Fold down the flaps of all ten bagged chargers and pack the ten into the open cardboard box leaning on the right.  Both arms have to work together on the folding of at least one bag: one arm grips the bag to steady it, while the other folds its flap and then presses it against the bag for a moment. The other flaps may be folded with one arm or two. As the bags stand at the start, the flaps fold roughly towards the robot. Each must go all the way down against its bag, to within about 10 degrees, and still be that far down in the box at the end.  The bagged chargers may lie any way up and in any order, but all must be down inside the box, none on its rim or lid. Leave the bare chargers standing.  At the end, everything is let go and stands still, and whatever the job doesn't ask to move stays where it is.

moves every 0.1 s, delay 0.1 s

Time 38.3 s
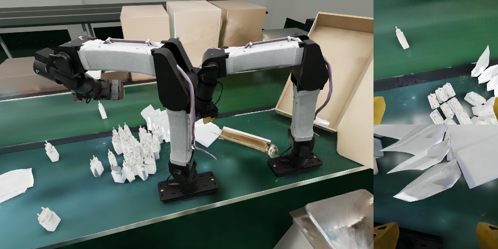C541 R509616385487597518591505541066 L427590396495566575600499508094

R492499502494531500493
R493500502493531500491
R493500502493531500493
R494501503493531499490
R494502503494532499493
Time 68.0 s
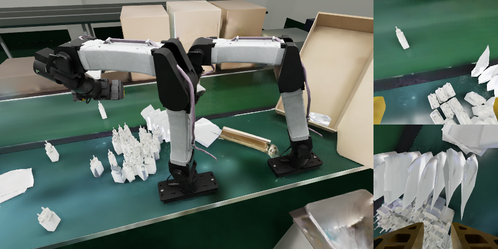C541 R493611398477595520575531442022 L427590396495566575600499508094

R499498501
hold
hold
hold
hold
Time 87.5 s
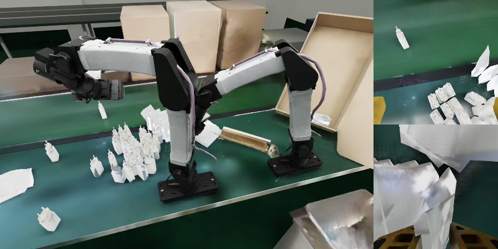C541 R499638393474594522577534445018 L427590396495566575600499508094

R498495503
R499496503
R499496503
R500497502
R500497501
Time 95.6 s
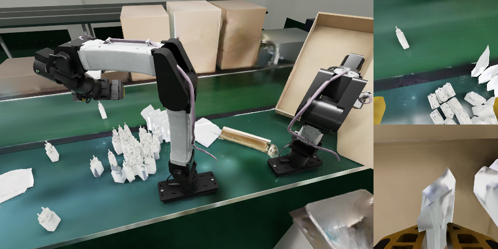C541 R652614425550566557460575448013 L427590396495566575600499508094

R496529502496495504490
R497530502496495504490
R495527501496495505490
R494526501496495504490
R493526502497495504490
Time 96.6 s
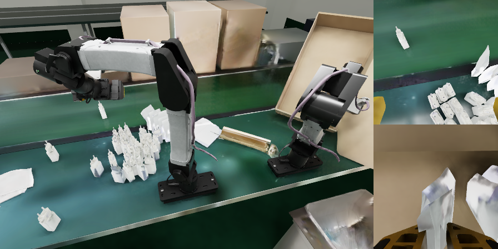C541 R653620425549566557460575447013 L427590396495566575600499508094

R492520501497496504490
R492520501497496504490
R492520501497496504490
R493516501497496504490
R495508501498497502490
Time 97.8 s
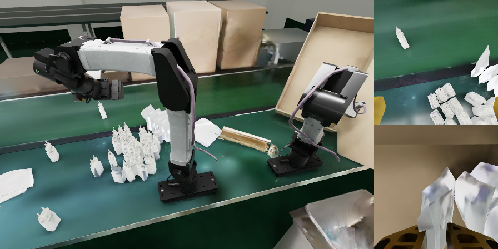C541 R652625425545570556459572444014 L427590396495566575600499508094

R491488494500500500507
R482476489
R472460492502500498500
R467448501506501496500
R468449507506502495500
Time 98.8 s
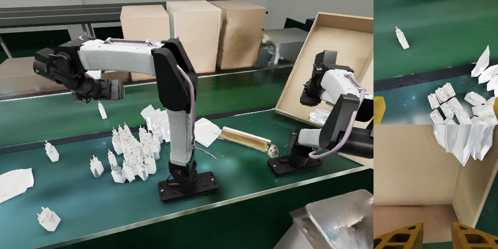C541 R625613424535574558467567434023 L427590396495566575600499508094

R478472509503500497500
R475475511502497497500
R471476512501495498500
R470477512501494498500
R468477513502494498500
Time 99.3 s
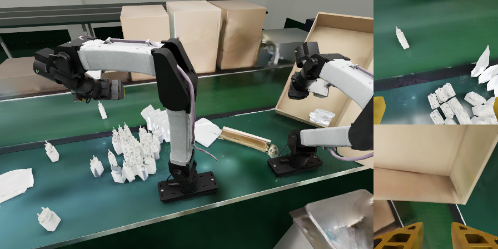C541 R611608427527576559478565427023 L427590396495566575600499508094

R466478514502493498500
R478480511503497499500
R478481511502497499500
R473482511501494499500
R464480514501491500500
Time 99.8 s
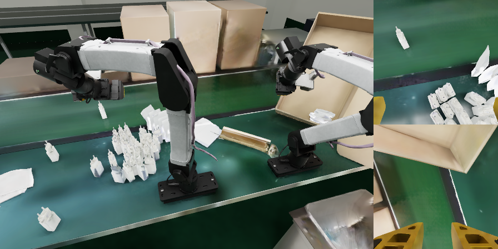C541 R597606431519579559491561421023 L427590396495566575600499508094

R475482511502495500500
R473483509502494500500
R468484509501493500500
R461483511500490500500
R472485509501494500500
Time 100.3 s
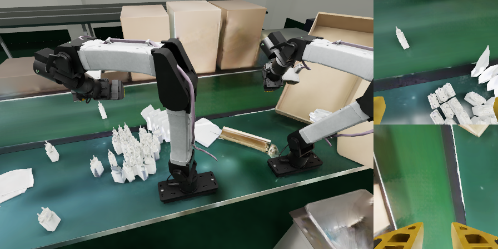C541 R584603434511581558503558419023 L427590396495566575600499508094

R471485507501493501500
R465486505500491501500
R457486506499488501500
R467488505499492501500
R467489503499491502500
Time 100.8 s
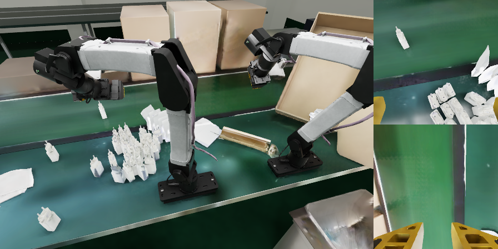C541 R569602436503583556517554418023 L427590396495566575600499508094

R463489501499489502500
R455489500499486501500
R465490500499490501500
R466492498499490501500
R463492496498489501500
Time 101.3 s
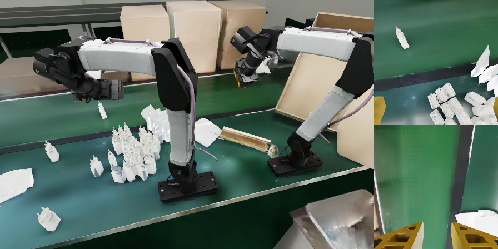C541 R555602436495585552529551419023 L427590396495566575600499508094

R455492495498486501500
R465493497499489501500
R466494494499489501500
R462494491498488501500
R455495488497486501500
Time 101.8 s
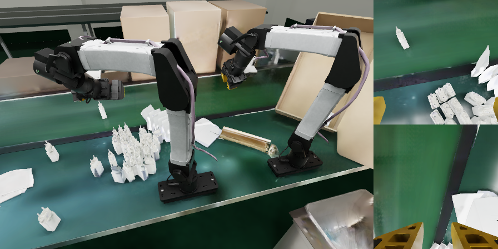C541 R541602433488588547541547422023 L427590396495566575600499508094

R466495491498489501500
R468496489498489501500
R465496486498488501500
R463497485498488501500
R462500482497487501500
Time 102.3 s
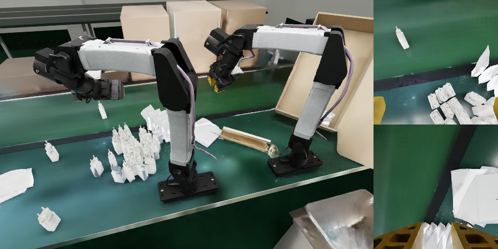C541 R527604428481590539554543428023 L427590396495566575600499508094

R462500480497486501500
R469497484498489501500
R470498484499491501500
R469499483499491501500
R466500481499492502500
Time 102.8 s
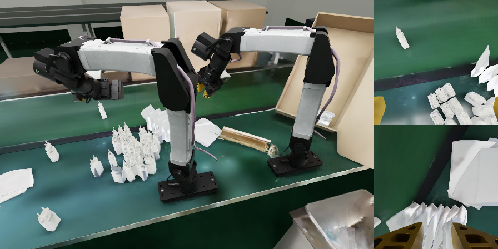C541 R515606420476592532565539435023 L427590396495566575600499508094

R466500481499493502500
R469499483499495502500
R470498485500497502500
R473498486
R476498487
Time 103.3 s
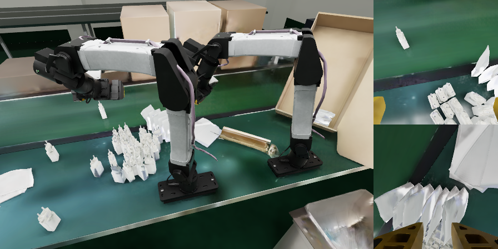C541 R504609413473592527572538442023 L427590396495566575600499508094

R479498489
R480497492501503502500
R481497494502503502500
R481497494502503501500
R486496497502504501500
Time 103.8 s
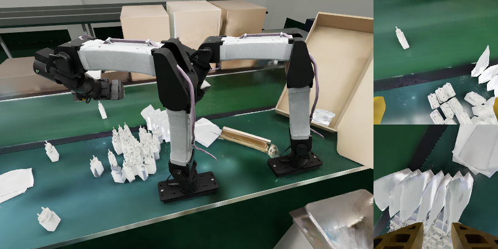C541 R497611407472593525573537442023 L427590396495566575600499508094

R486496498503504501500
R487495499503504501500
R486495499503503501500
R490496500503503501500
R491496501503503501500
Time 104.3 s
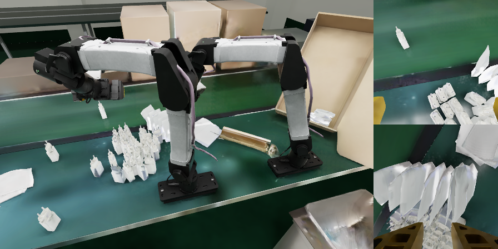C541 R493611405473593525572537442023 L427590396495566575600499508094

R490495501503503501500
R488495500503503501500
R487496500503503501500
R490496501503503501500
R493495502503503501500
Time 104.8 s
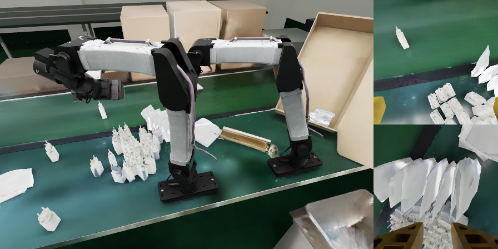C541 R490611404472593525572537442023 L427590396495566575600499508094

R495495503503503501500
R495494503503503501500
R496495503503503501500
R496495503503503501500
R497497502502502501500
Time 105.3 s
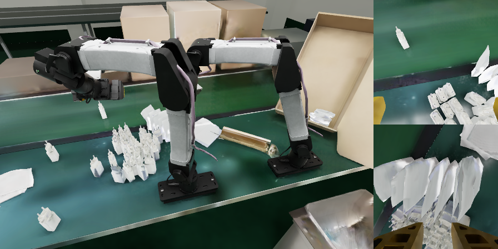C541 R489611404473593526572538441023 L427590396495566575600499508094

R498498502
hold
hold
hold
hold
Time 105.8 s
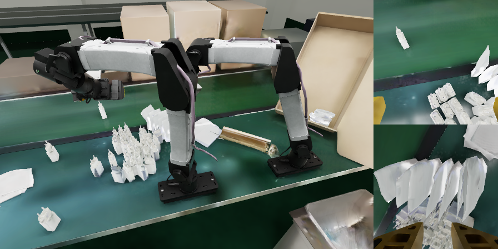C541 R489610404472592528570539441023 L427590396495566575600499508094

hold
R501500499502492498509
R502500499505485496509
R503501498507478493512
R504501498508474492508
R505502498508473492512
R505503497508472491509
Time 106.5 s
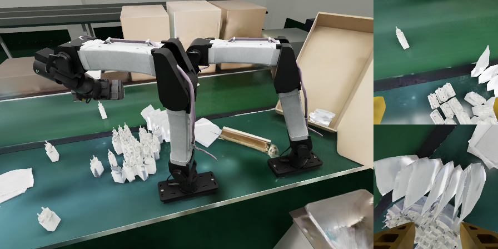C541 R489610404472592528582538457040 L427590396495566575600499508094

R507505497508471491512
R507506497508471491508
R508506496508471491512
R508503496507471492508
R508503496507470492512
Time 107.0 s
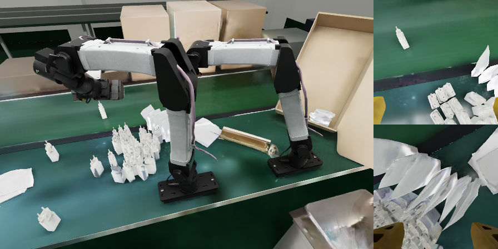C541 R490613404474592528595531489059 L427590396495566575600499508094

R508502496507470493508
R508501496507470493512
R509500496507470493508
R508498496507471494512
R508498496507471494509
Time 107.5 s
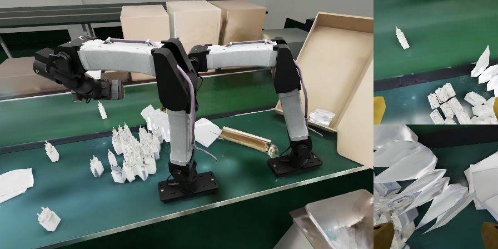C541 R491617404475593528595518524078 L427590396495566575600499508094

R508498496507471494512
R507497496507470495508
R507498496506470495505
R506498496506470495500
R506499496506471495500
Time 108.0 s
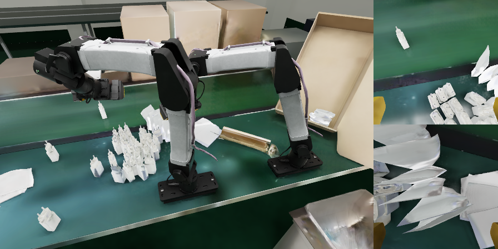C541 R492620404476593528583505555092 L427590396495566575600499508094

R505500497506471495500
R506503497504478496500
R505506497502486499500
R506513496500492500500
R507517496499495501500
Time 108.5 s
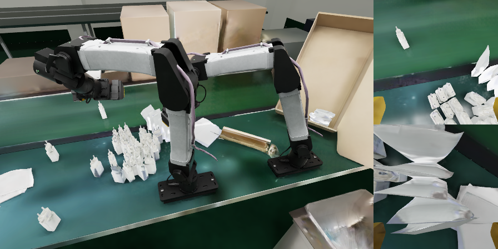C541 R492625405475593528567496574093 L427590396495566575600499508094

R507519496499497501500
R507519496498497501500
R506510497498498501500
R506510497
R505511497
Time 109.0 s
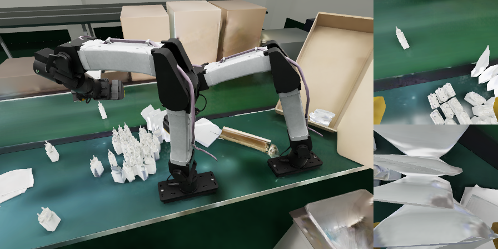C541 R492633404474592528566496575093 L427590396495566575600499508094

R507514497498498500500
R507514497498498499500
R507513497498498499500
R506513497498498499500
R507513497498498499500
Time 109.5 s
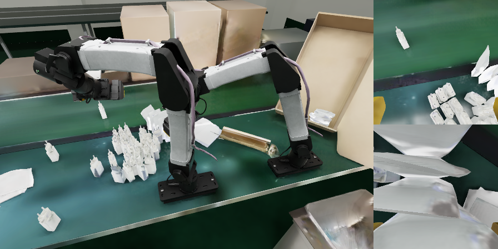C541 R492636404473592528566496575093 L427590396495566575600499508094

R507514497498498499500
R507516497498498498500
R507514497497498498500
R507512497497498498500
R508512496497498498500
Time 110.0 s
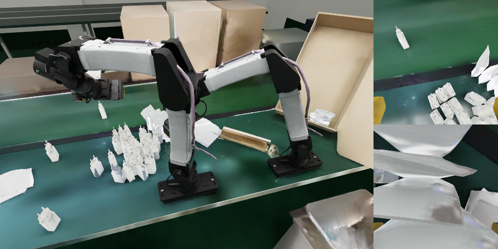C541 R492638404472592528566497575093 L427590396495566575600499508094

R507512497497498498500
R507511497497498498500
R507510497498498498460
R506508497498498498460
R503504498498499499460
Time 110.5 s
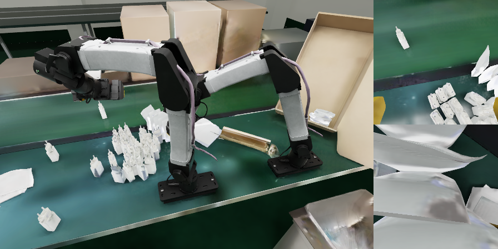C541 R493640404473592527565497576064 L427590396495566575600499508094

R501501499499499500460
R501501499499500500460
R501501499500500500460
R501501499500500500460
hold
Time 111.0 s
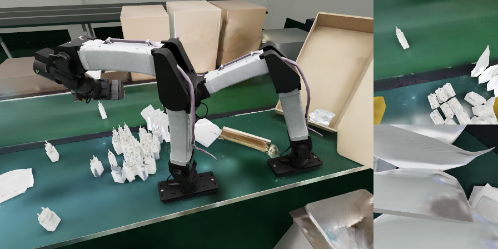C541 R493641403473592527564497577056 L427590396495566575600499508094

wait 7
R502497499
R503493498
R505491496
R507489494
R511489490500500500490
R512489486
R510489487
R508490487
R507491488
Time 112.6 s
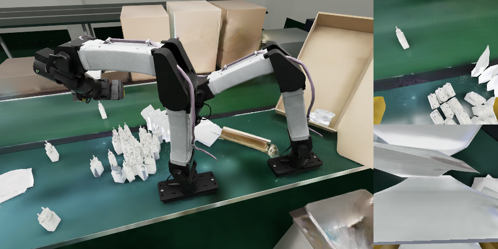C541 R496641401474593526563496578056 L427590396495566575600499508094

R508492488500500501490
R506492490
R505494490
R504497490
R504497491
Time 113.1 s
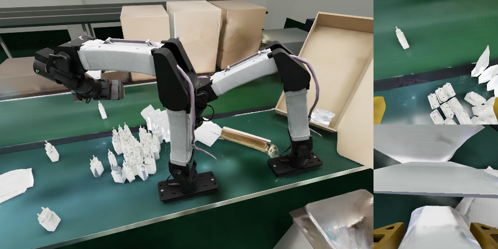C541 R498641399473593526563496578056 L427590396495566575600499508094

R503498491
R503500492
R503500492
R503499492
R503500493
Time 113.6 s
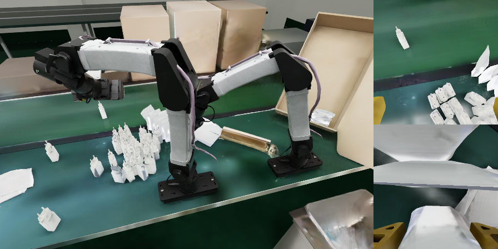C541 R498641399473592527563496578056 L427590396495566575600499508094

R503499492
R503500493
R502499494
R501499495
R500499496
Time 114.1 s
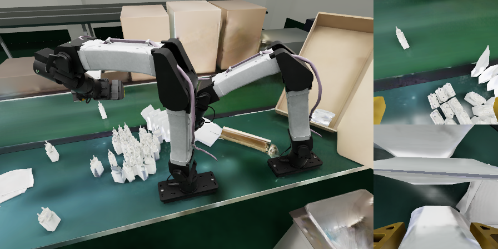C541 R499640398473592528563495577056 L427590396495566575600499508094

R500499496
R500499496
R500499496
R500499497
R499499498
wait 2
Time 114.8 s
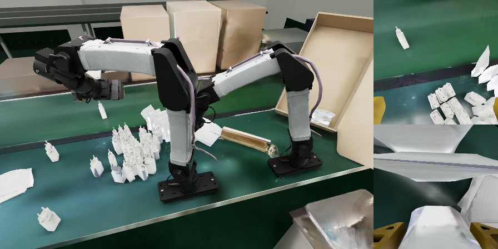C541 R499641397473592527563496577056 L427590396495566575600499508094

hold
hold
hold
hold
R498499501500500501539
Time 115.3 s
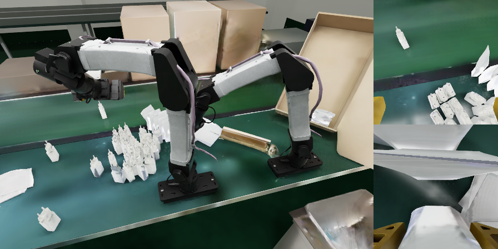C541 R499641397473593526563496578056 L427590396495566575600499508094

R498499502500500501539
R498487502500500500530
R498473508503501501500
R493455511504502503500
R485439513505502507500
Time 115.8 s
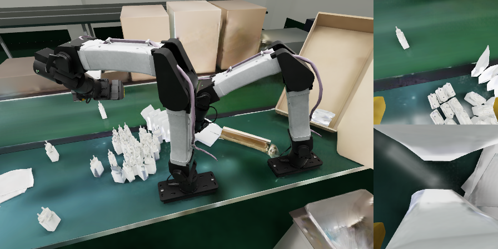C541 R503641394479595521561496579093 L427590396495566575600499508094

R483441513503510510494
R484450512501518512494
R487462512499524511489
R489467511498527510492
R488469511497528510489
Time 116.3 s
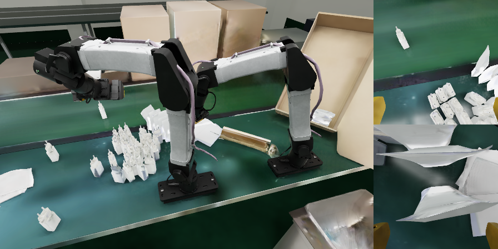C541 R501627394479595521572500570082 L427590396495566575600499508094

R488472511497529509493
R489477511497530508490
R489482511497530508492
R489487511496530507489
R490489511496530506492
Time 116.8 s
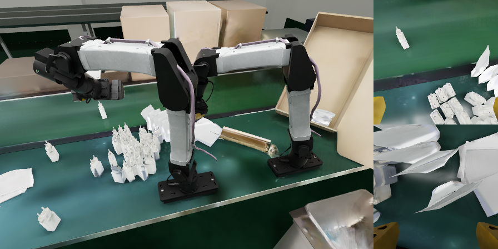C541 R500618394480596521590510542065 L427590396495566575600499508094

R489489511496530506489
R490489511496530506493
R490491511496530506490
R490492512496530506492
R490493512496530506489
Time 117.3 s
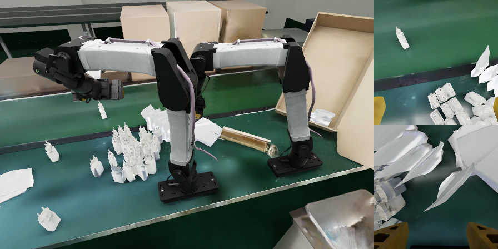C541 R499615393483597519598516508048 L427590396495566575600499508094

R491493513496530506492
R491494513496530506489
R491495514496530505492
R491496514496530505492
R491497514496531505500
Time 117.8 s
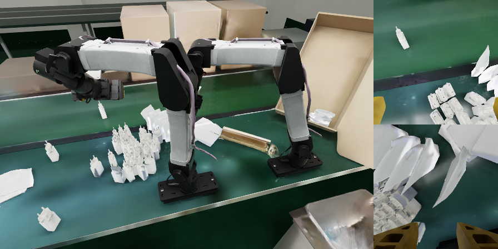C541 R497613392484598516595519474031 L427590396495566575600499508094

R492498514496531505500
R492498514496531505500
R493499515498523504500
R494499516500515503500
R495499517502509502500
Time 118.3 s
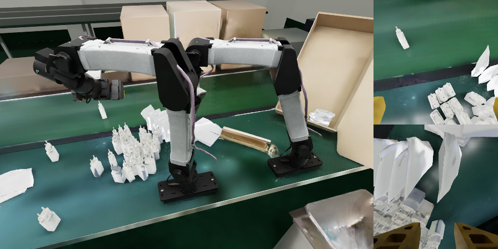C541 R496612391485598512582519446028 L427590396495566575600499508094

R495499517503506501500
R495499517504505501500
R495499517504504501500
R497500515504503501500
R498500511504502500500
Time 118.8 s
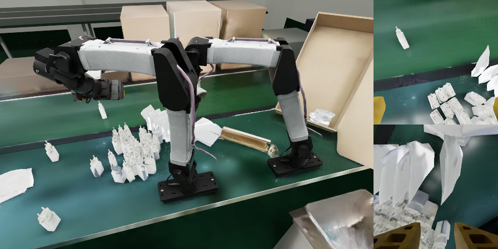C541 R496612393485598512578519441028 L427590396495566575600499508094

R498500507503501500500
R498500504
hold
hold
hold
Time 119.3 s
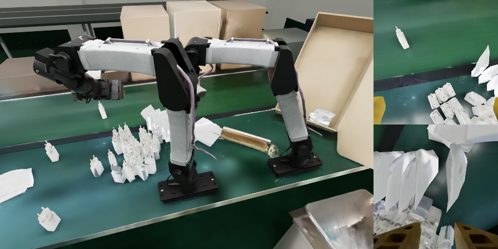C541 R495612395486598515578520440028 L427590396495566575600499508094

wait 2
R507510503501501502506
R515520507502502504506
R523527504
R521520500
R513515497
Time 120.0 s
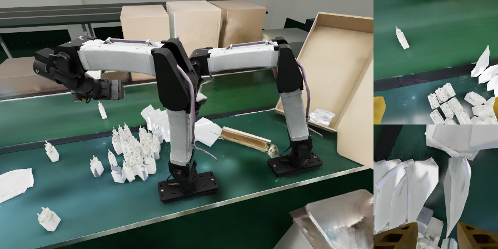C541 R497622397483597517576523439033 L427590396495566575600499508094

R511516496
R511514496
R511511495
R511506495
R511502494
